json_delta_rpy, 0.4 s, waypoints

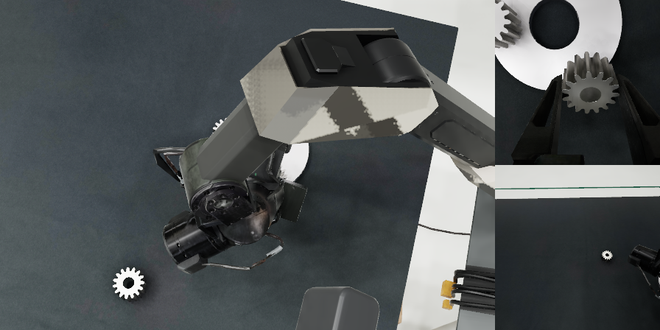R 301 70 50, -4 -54 -84, -100 8 0, 41. Camera 258 347 808, 10 -36 -93, -96 -27 0

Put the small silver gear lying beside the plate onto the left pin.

{"arm": {"position": {"x": -0.4, "y": -10.5, "z": -5.2}, "rotation": {"roll": 3.4, "pitch": -0.2, "yaw": 0.2}, "grip": 0.00}}
